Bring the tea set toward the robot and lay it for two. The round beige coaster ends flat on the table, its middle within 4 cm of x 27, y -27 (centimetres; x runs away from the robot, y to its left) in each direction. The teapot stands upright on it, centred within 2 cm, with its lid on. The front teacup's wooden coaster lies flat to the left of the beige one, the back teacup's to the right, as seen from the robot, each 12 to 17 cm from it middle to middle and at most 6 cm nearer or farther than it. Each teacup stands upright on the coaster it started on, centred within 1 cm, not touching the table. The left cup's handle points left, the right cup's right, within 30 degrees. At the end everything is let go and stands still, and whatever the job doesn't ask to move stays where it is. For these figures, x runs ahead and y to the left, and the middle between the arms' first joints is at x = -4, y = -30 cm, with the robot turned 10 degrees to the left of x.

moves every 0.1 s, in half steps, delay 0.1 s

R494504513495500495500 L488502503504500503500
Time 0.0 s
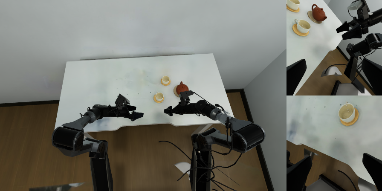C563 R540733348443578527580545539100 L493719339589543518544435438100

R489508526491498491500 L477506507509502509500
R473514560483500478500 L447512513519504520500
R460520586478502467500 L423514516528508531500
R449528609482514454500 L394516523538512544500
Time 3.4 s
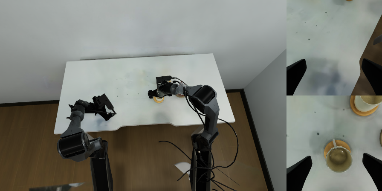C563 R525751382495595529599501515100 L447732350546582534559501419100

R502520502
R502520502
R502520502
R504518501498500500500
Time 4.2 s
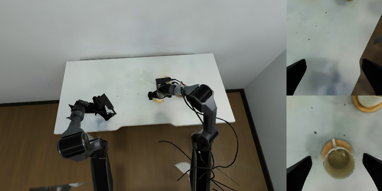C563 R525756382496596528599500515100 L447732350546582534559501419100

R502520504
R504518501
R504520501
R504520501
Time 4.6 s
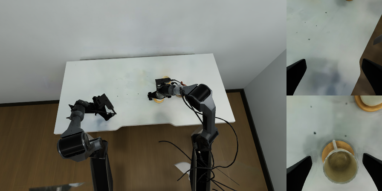C563 R525758382495596529599500516100 L447732350546582534559501419100

R504518501
R504520500
R504520500
R504518500
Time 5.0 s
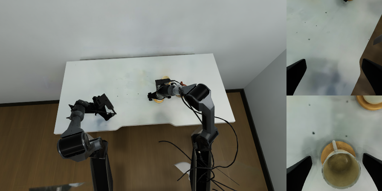C563 R525761383495596529599500515100 L447732350546582534559501419100

R506516499
R506516499
R506516499
R508518497
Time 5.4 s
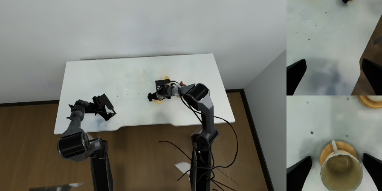C563 R525763383495596529599500516100 L447732350546582534559501419100

R507518495
R507518495
R500500500500500500500
hold
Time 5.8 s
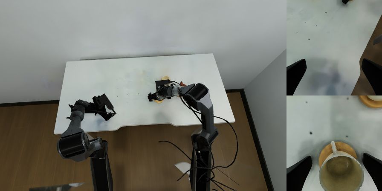C563 R525763383495595530599500515100 L447732350546582534559501419100

hold
hold
R500502502500500502484
R500502502500500502484
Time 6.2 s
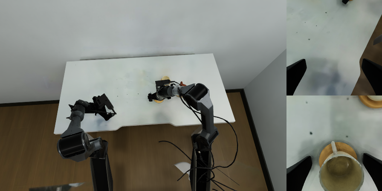C563 R525763383495595530599500516096 L447732350546582534559501419100

R502502500500502500492
hold
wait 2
R502502500500500500493
R502502500500500500493
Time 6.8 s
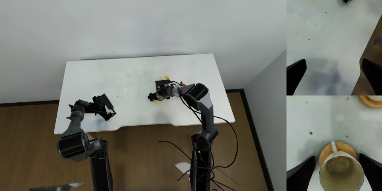C563 R525763383495595530599500515083 L447732350546582534559501419100

R502500500500500500489
R500500498500500500492
R500500498500500500488
R500500498500500500490
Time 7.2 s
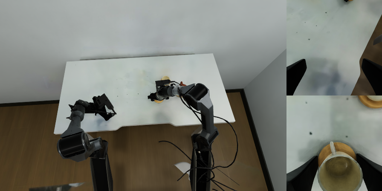C563 R525763383495595530599500515072 L447732350546582534559501419100

R502500500500500500491
R502500500500500500491
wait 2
R500494498
R500490498
R494480499500494500490
R488468498500492500490
R468460498500480500490
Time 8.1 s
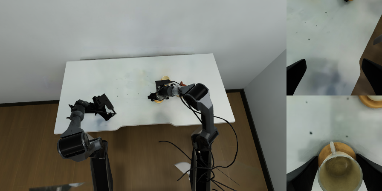C563 R525763383495595529599500516072 L447732350546582534559501419100

R445452499502470500490
R415456499504454501490
R397462497504444503490
R384472494502436502490
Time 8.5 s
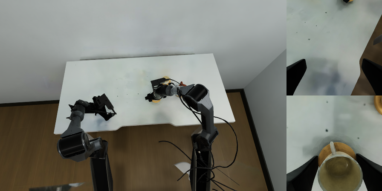C563 R520760382493596528596499529072 L447732350546582534559501419100

R380482493502432502490
R382488489502432500490
R382488489502432500490
R381486487502432500490
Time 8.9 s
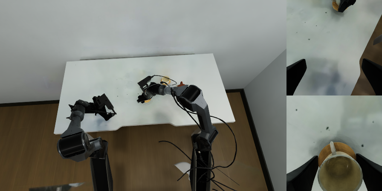C563 R500758381481596523576499565072 L447732350546582534559501419100

R381484487500430500490
R392488487500436502490
R400492486500442502490
R420498488500454502490
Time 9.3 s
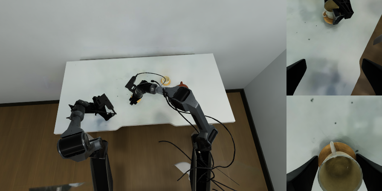C563 R484759380476596515551499586072 L447732350546582534559501419100

R436500490500464502490
R459504493500478502490
R473504495500488504490
R481504496500494504490
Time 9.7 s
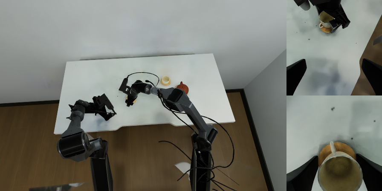C563 R475762378474596509532499595072 L447732350546582534559501419100

R482500498501496506490
R482500500501498506490
R482502500
R486504498
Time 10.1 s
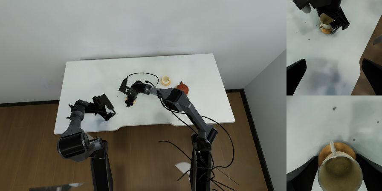C563 R475763378474596509530500595072 L447732350546582534559501419100

R488504498
R490504497
R489504495
R489502495500498502529
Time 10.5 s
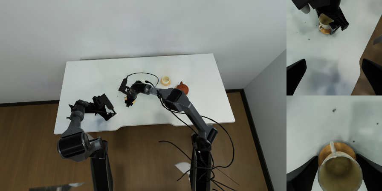C563 R474763379473596509531500595072 L447732350546582534559501419100

R491500495500498502529
R491500495500498502519
R495500495
R495500495
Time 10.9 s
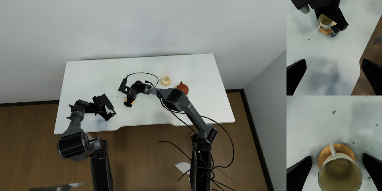C563 R473763379472595510531499595099 L447732350546582534559501419100

R495500495
R495500495
R497500494
R498500496
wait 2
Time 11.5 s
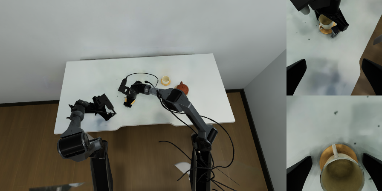C563 R473763378471595509530500595099 L447732350546582534559501419100

hold
R500492498
R500484498
R502464498
R502442500
R513414506500502500500
R518386516502506502500
R541378535502518504500
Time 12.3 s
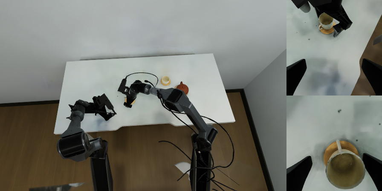C563 R474759376474596507529501596099 L447732350546582534559501419100

R563384551500526502500
R597404568500538500500
R623424579498546498500
R637444584498552496500
